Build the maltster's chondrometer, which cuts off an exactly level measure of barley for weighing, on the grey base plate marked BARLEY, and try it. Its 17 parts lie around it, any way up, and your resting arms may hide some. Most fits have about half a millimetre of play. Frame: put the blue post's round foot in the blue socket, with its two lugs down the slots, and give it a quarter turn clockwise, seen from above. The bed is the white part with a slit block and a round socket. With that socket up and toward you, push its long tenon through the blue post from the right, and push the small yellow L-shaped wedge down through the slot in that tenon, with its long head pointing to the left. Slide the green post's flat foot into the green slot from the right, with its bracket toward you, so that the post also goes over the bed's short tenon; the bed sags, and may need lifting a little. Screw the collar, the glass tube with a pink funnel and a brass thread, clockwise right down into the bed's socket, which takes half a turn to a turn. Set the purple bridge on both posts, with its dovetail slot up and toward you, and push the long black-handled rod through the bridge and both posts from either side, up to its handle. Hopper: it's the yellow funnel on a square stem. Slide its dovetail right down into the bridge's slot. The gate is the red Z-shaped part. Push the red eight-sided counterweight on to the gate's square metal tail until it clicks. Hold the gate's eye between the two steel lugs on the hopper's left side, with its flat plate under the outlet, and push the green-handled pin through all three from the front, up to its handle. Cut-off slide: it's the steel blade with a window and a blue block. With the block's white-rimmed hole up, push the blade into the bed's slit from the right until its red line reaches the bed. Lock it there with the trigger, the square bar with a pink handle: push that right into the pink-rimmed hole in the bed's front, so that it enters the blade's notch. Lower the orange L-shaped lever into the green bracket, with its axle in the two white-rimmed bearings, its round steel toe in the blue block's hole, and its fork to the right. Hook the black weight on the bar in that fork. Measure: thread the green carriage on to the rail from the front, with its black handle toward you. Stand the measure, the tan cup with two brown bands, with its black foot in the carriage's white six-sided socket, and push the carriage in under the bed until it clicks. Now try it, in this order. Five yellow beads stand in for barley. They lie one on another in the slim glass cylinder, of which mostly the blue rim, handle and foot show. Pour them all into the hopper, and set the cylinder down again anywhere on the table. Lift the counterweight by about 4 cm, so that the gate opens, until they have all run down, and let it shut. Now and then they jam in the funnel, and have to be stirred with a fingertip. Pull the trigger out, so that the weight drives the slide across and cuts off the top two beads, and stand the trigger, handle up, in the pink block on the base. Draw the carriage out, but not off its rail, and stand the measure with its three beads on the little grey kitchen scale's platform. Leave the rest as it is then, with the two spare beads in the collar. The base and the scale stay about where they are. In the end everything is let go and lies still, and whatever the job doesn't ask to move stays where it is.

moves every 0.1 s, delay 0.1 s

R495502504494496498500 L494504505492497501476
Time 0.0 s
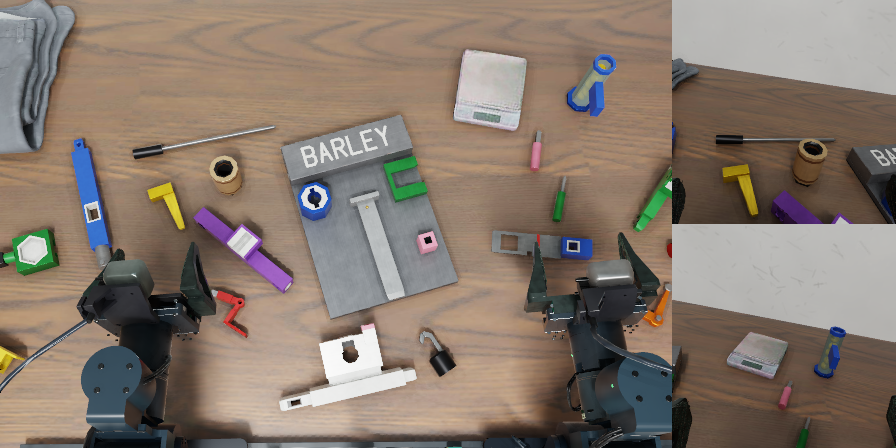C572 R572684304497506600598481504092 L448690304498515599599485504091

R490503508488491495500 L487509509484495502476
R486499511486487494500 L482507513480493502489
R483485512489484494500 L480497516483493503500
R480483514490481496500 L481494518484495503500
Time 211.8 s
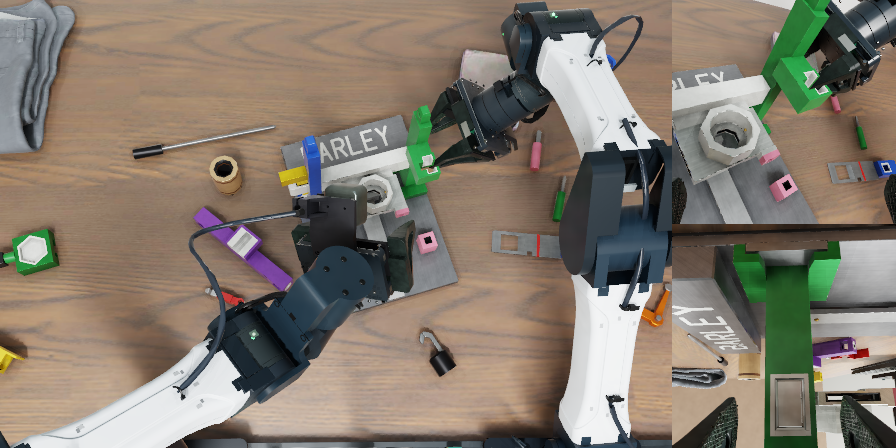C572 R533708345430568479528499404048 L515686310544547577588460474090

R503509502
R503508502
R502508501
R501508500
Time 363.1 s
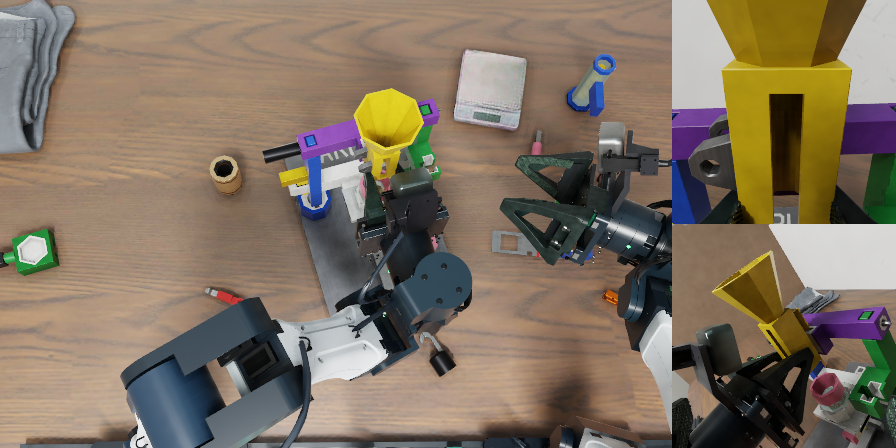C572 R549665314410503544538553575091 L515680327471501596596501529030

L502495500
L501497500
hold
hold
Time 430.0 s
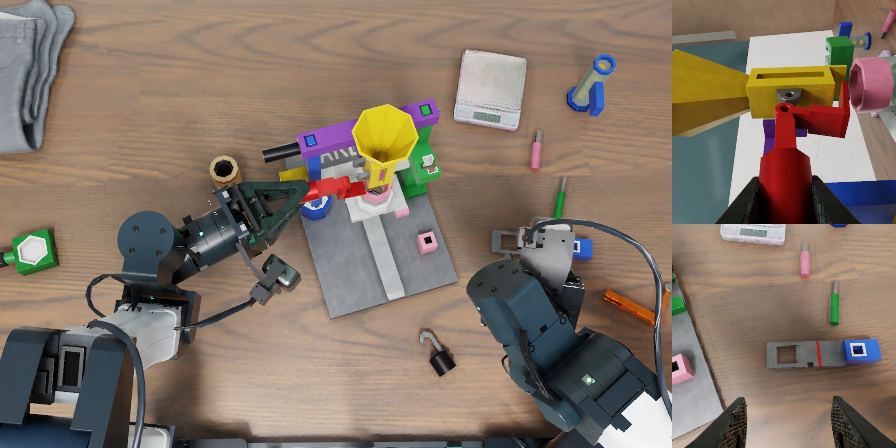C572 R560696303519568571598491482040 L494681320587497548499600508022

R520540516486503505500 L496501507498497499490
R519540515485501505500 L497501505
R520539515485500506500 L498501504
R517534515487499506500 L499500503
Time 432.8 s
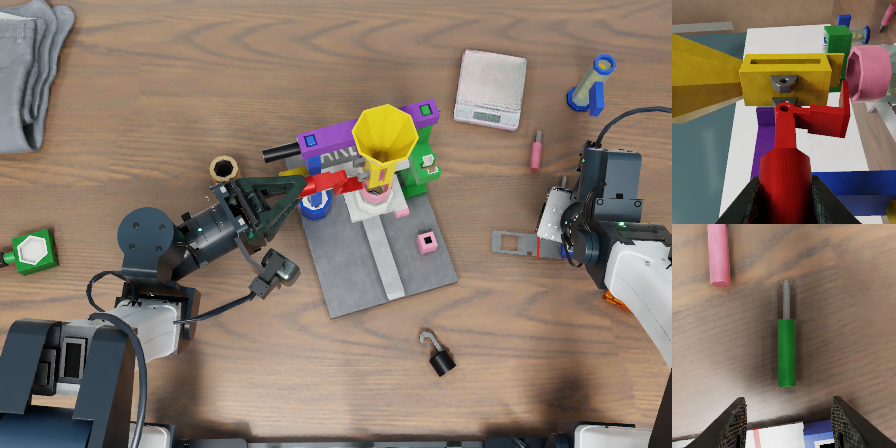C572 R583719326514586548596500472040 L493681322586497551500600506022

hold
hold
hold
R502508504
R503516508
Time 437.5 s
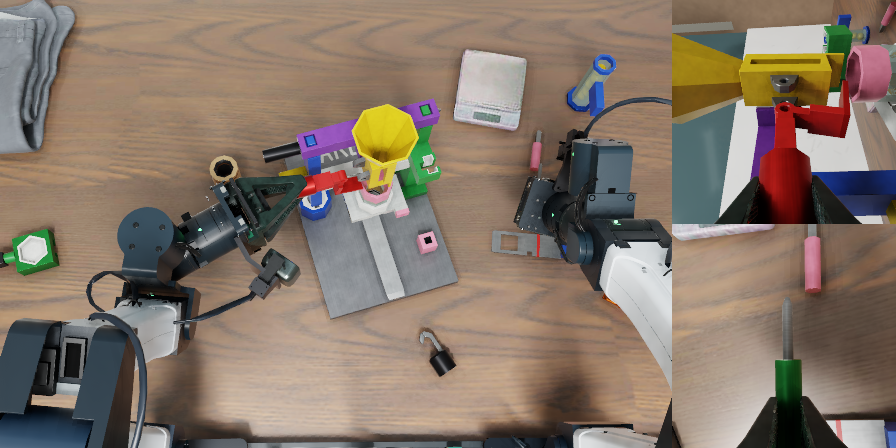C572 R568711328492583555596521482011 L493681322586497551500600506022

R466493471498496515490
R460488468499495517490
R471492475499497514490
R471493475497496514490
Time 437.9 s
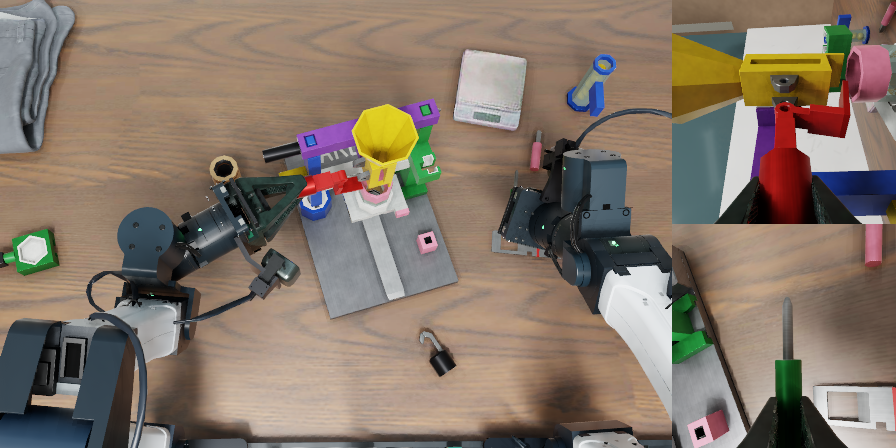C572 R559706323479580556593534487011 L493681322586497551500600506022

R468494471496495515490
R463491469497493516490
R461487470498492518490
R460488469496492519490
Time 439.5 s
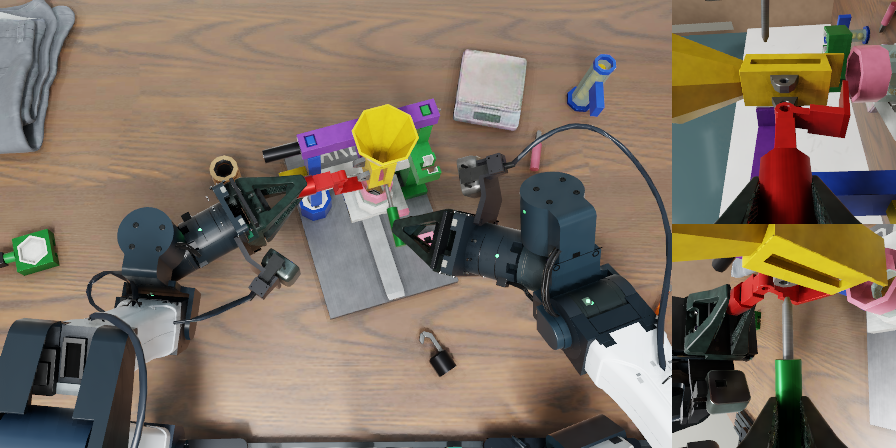C572 R517680306417542536551584520011 L493681322586497551500600506022

R490507494492496504490
R493503495495497503490
R494501498497498502490
R495500500498498502490
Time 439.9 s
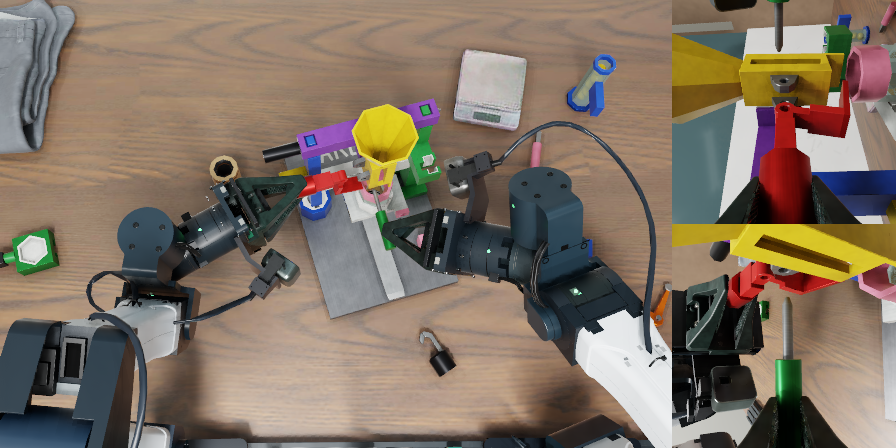C572 R516682306415542532549586517011 L493681322586497551500600506022

R495499503498498502490
R495497503
R496495501
R497495499
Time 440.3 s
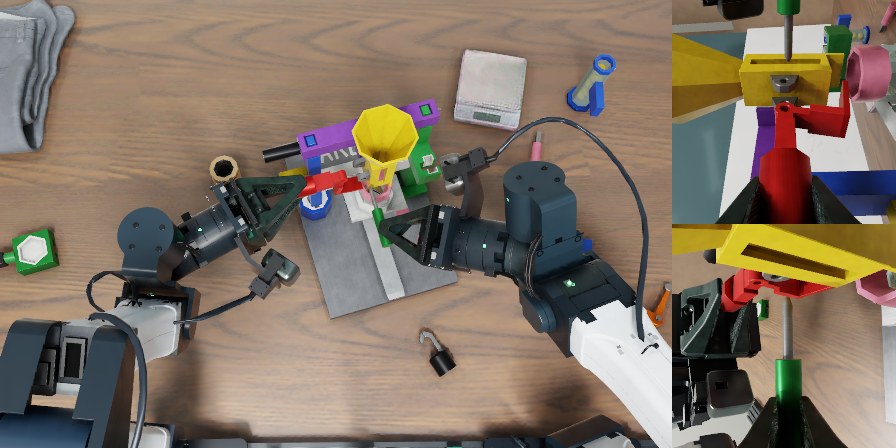C572 R515683307415542531548586516011 L493681322586497551500600506022

R498496499
R498496499
R498496499
R498496499
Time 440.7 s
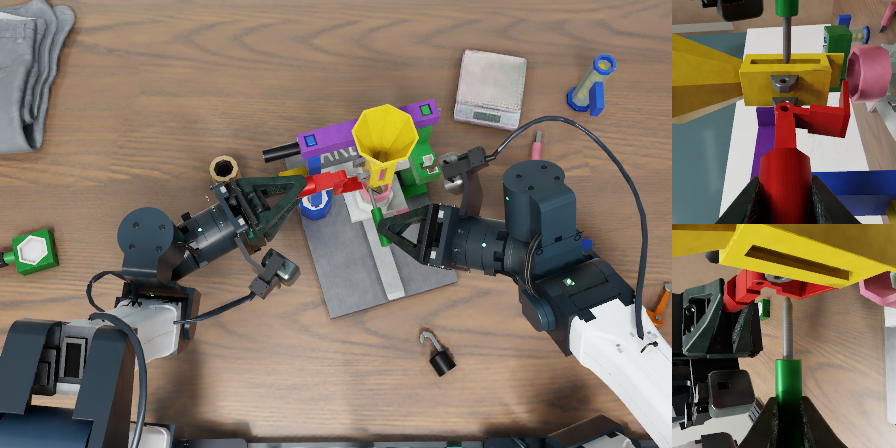C572 R515682307414542530548586517011 L493681322586497551500600506022

R499498499
hold
hold
hold
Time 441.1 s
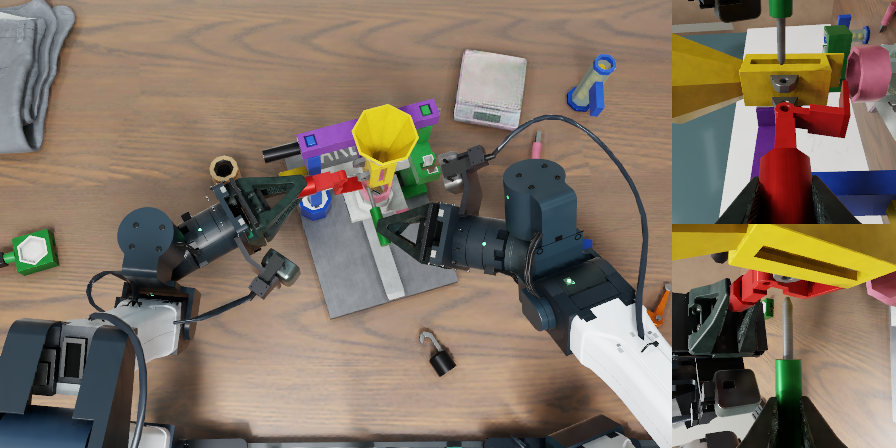C572 R514681307414541530547587516011 L493681322586497551500600506022

R500500501 L502500500
R499500503 L505500501
R498500504 L506500502
R498501505 L507499503
R498501504 L508498503
R497501504 L508498504
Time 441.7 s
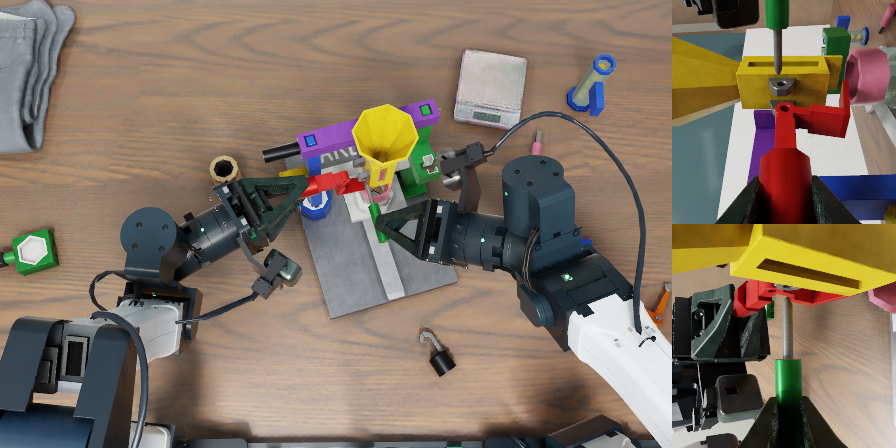C572 R514681308414541530547587516011 L494682321586497550500600506022

R498501503 L506498505
R499501502 L504497505
L503496505
L503495504
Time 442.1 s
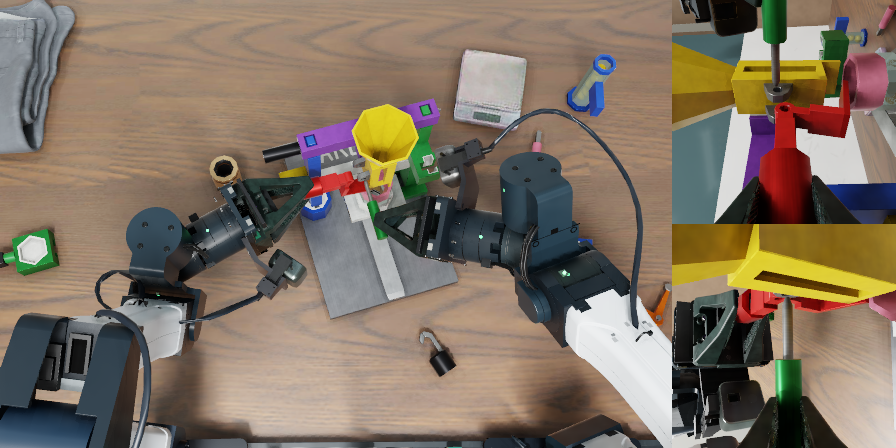C572 R514682309414541530547587516011 L495682322586498551500600505022

L503495504
L503495504
L502496503
L501498502
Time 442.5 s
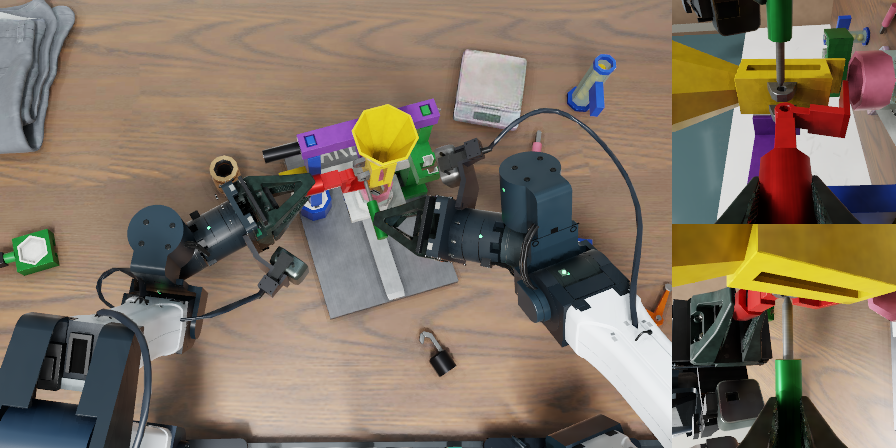C572 R514682309414541530547587516011 L495681323586497551500600506022

hold
hold
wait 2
L502500499499500500490
L503500500
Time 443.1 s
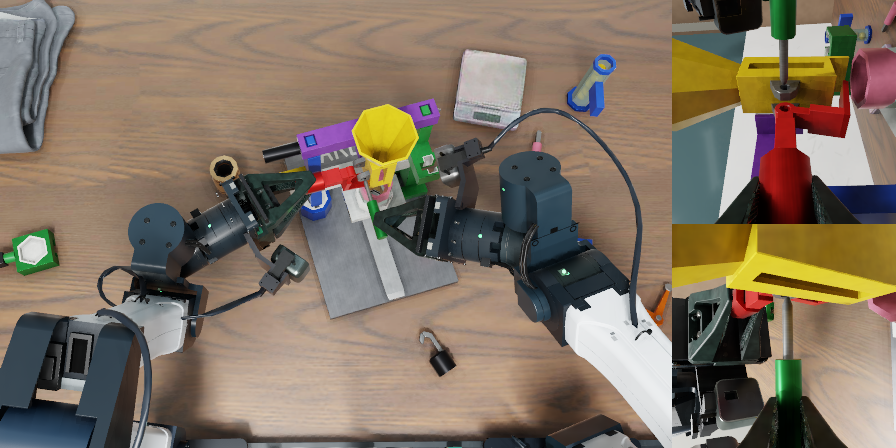C572 R514682309414541530547587516011 L496682323586498551499600505022

L504499500
L503498500
L504498500
L504499500
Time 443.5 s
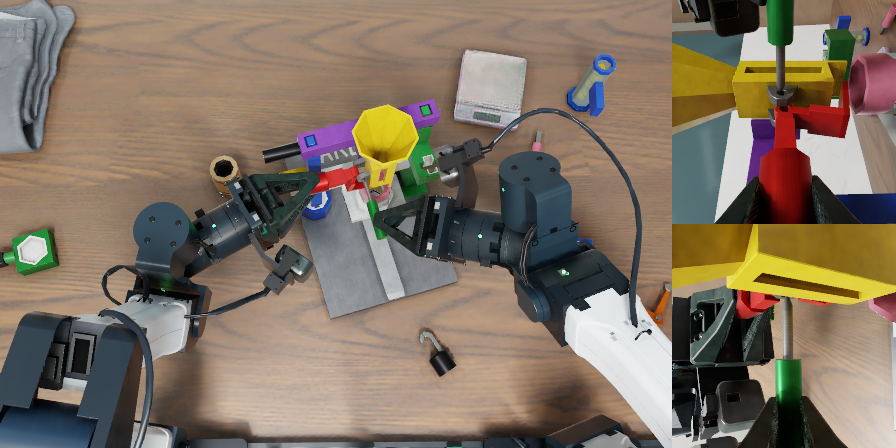C572 R513682309414541530547587516011 L497682323586498551499600505022

L505499501
L505499501
L504499501
hold
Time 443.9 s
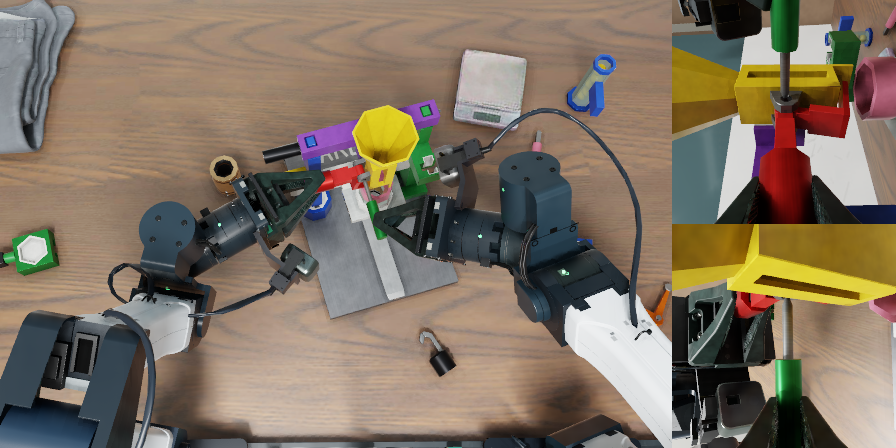C572 R513682309414541530547587516011 L499681323586497551500600506022

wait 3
R499500501 L500502500
R499500502 L500502500
R499500503
R500499504
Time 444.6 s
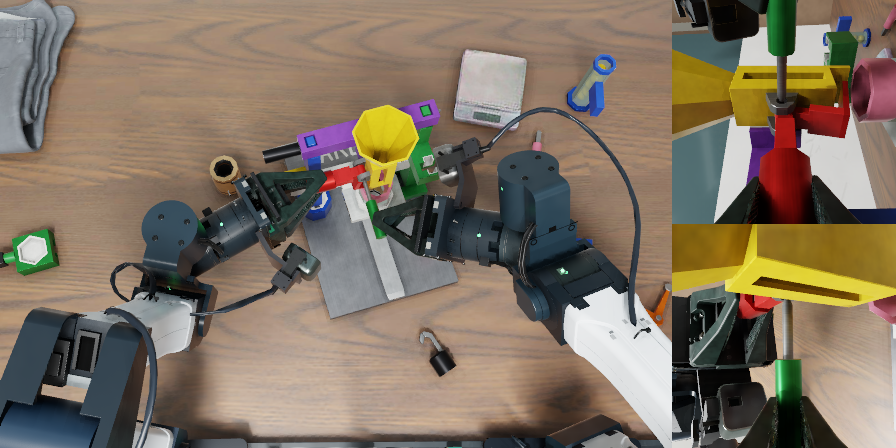C572 R513682310414541530547587516011 L499682323586498551499600505022

R500499505501500500490
R500498506
R500499507502501500490
R500498508
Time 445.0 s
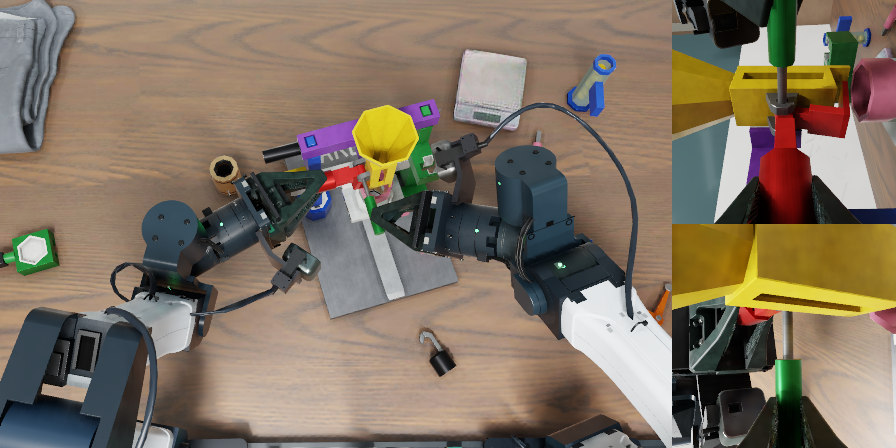C572 R513682311414541530547587516011 L499682323586498551499600505022

R501499506
R501498504
R501498503
R502498502
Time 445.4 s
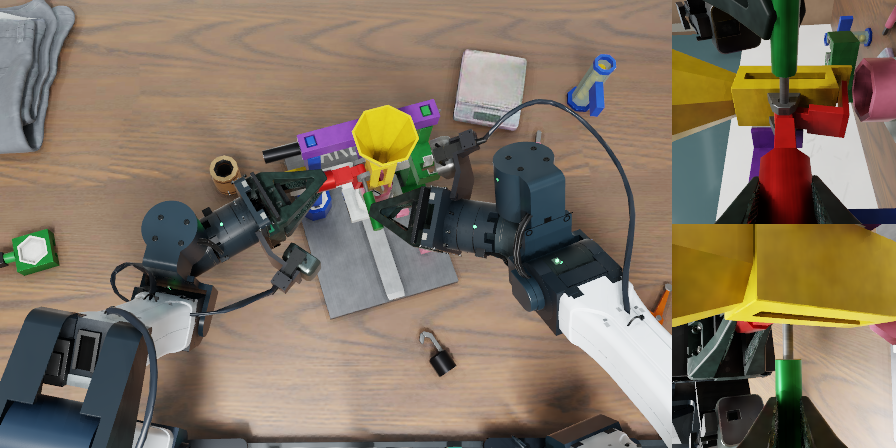C572 R512682312414541531547587517011 L499681323586498551500600505022

R502499502
R502499502
R501499502
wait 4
R501498503
R502497506499500500490
R501497508
R500497508
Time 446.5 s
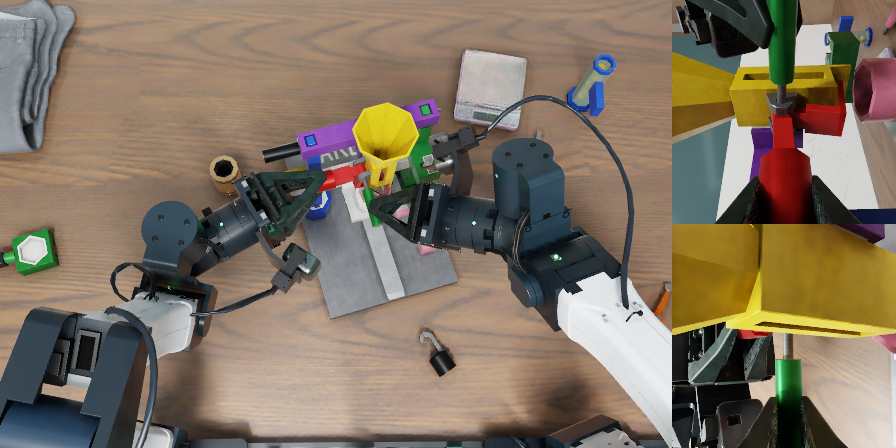C572 R512681314414541530547586517011 L499681323586498551500600506022

R500497509
R500497509
R500498509
R500497510
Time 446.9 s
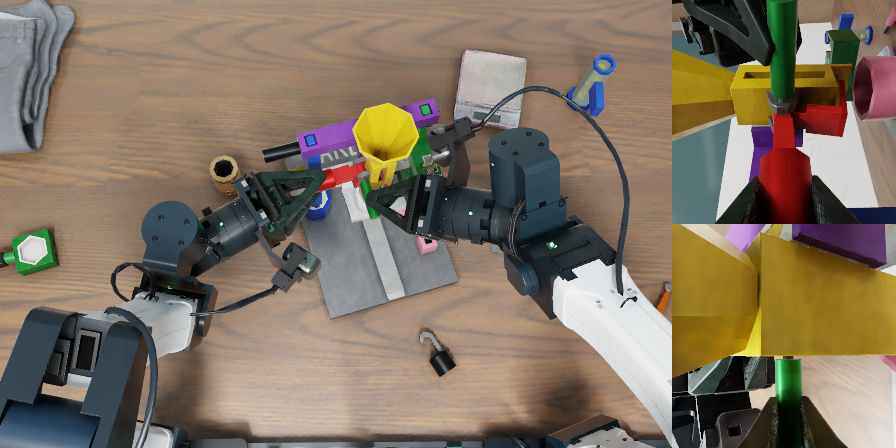C572 R511681316414541530547586517011 L499681324586498552500600506022

R501497507
R502497505
R502497504
R502497504
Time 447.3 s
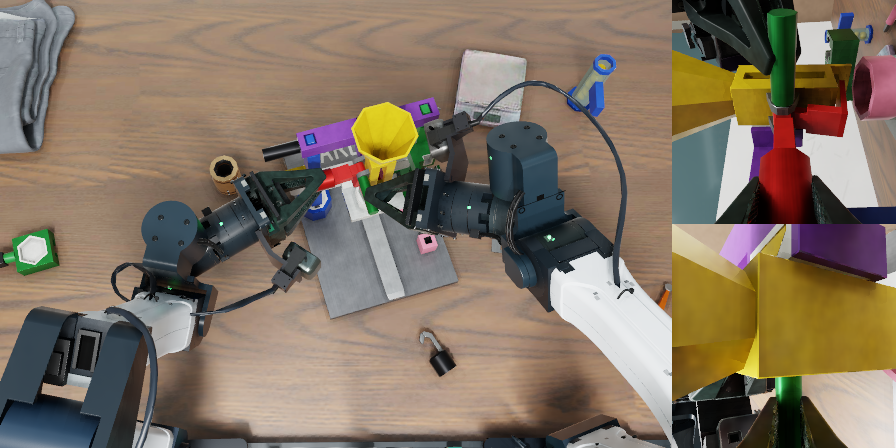C572 R511681317414541529547587517011 L498681324585498552500600506022

R502497504
R502497504
R502497504
R502498504
R501498503
R501498503
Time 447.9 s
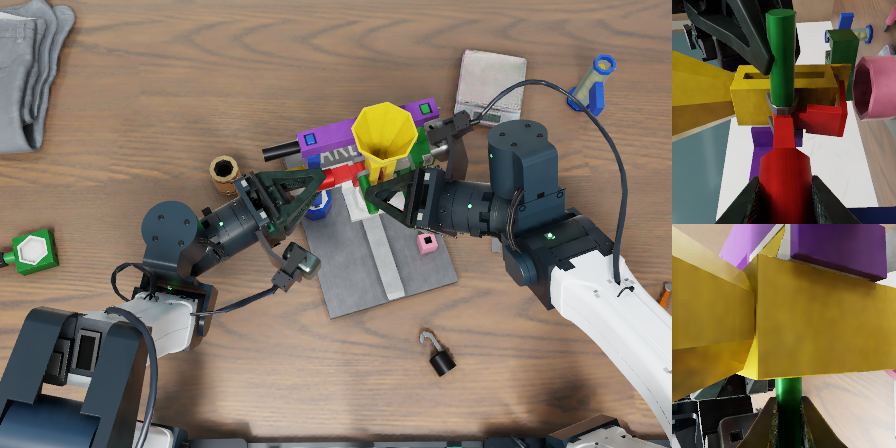C572 R511681317413541529547587516011 L498681324585498552500600506022

R501498503
R501498503
R501498503
R501498502
R501498502
R501498502
R501498502
R501498502
R501498502
R501498502501501500514
R501498502501501500514
R501499501501501500511
R497508491497498500500
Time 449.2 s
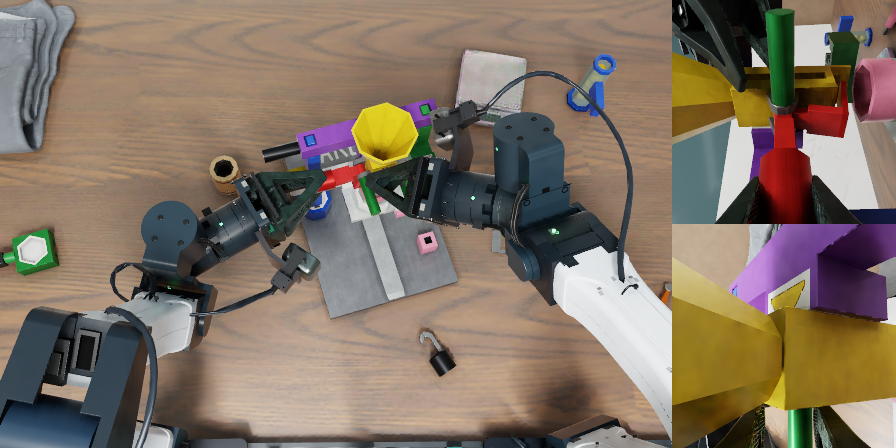C572 R512679320414540533547586518024 L499681323586498551500600506022

R498508491497498500500
R498508491497498500500
R503506490497498500500
R509504488497498500500
R513501486497498500500
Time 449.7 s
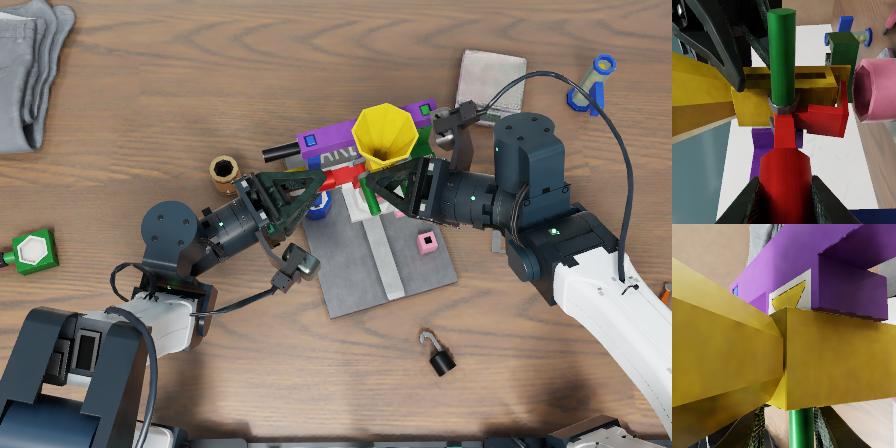C572 R513678320415540533547586518024 L499681323586498551500600506022

R515500486497498500500
R512501485497497501500
R509502485497496501500
R507503485497495501500
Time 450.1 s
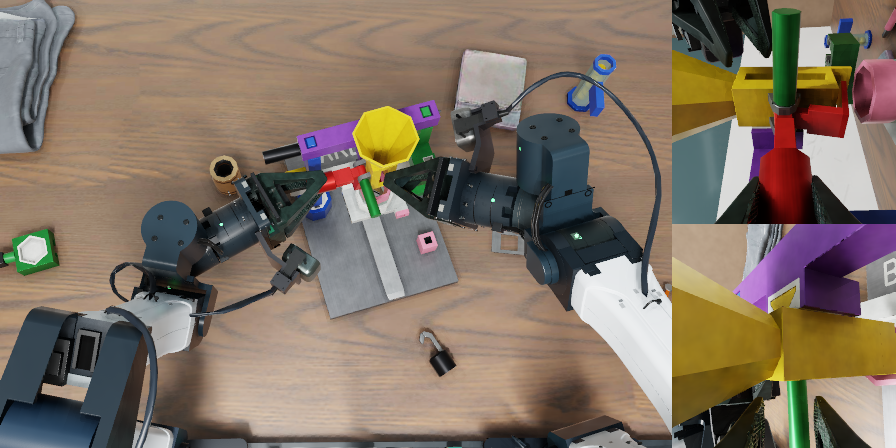C572 R518676319416540536548586517024 L499681323586498550500600506022

R506504485497495501500
R506503486498495501500
R505502486498495501500
R504502487497495502500
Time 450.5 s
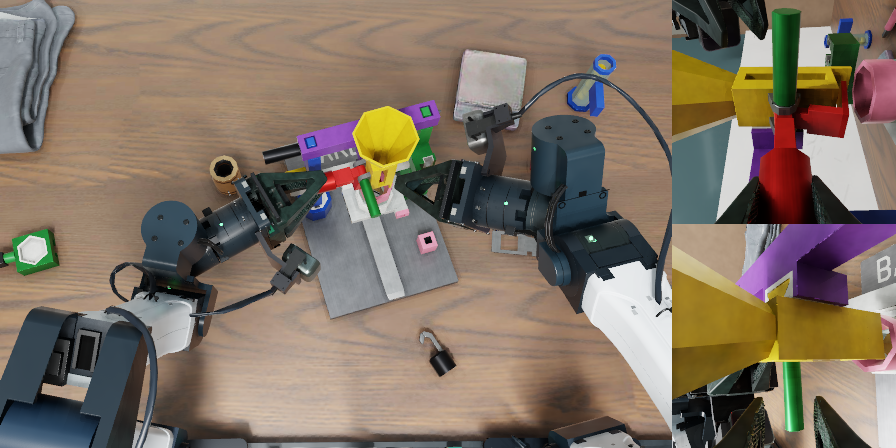C572 R521675317416541535549586517024 L499681323586498550500600506022

R501503489497495502500
R499503490498496502500
R498503490498496502500
R498503490497496502500
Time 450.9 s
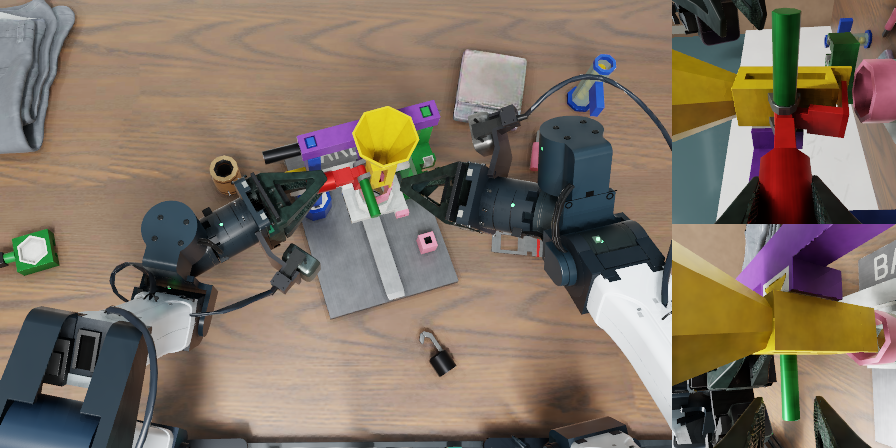C572 R522675317416541535549586517024 L499681323586498551500600506022

R498504490497496502500
R498504490497496502500
R498505492497497501500
R499505493497498501500
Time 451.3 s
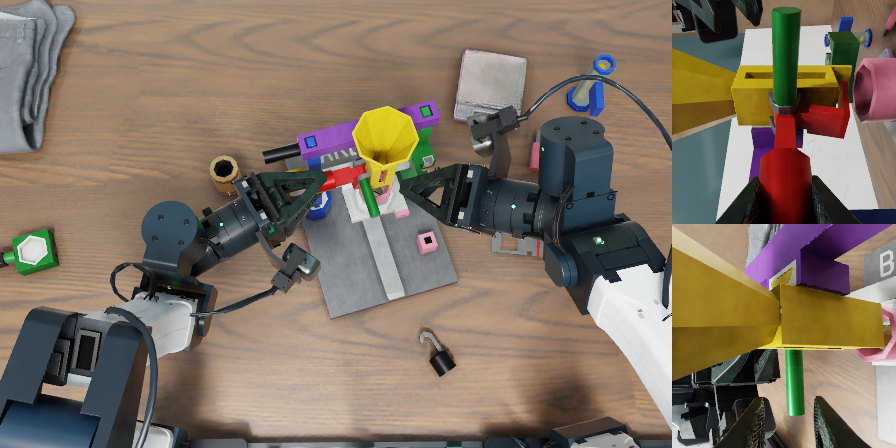C572 R521675316414540533547586517024 L499681323586498551500600506022

R500504496
R500502498
hold
hold
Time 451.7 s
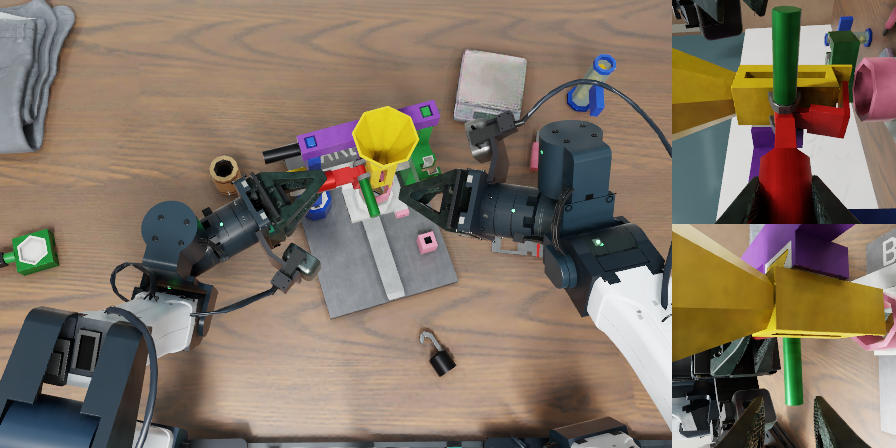C572 R521676314414540531546587516024 L499681323586498551500600506022

hold
L500500500500500500514
L500500500500500500514
L500500500500500500512
hold
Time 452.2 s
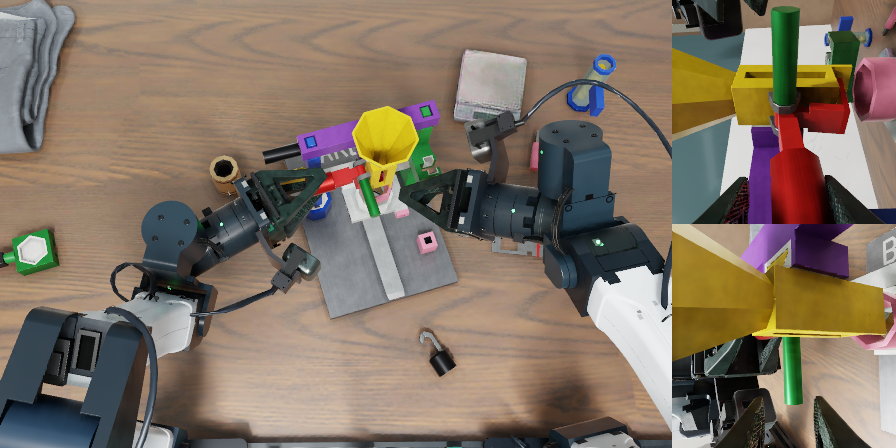C572 R521676314414540531547587516024 L499681323586498551500600506034

hold
hold
L494500497
L488501494
L484500491
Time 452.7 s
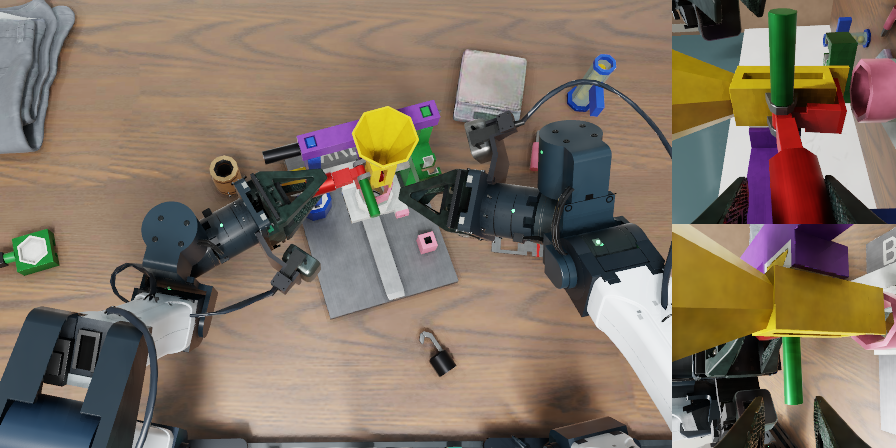C572 R521676314414540531547587516024 L498683323586499552499600504034

L483495490
L486492489503503500500
L489493489503503500500
L491494490502503500500
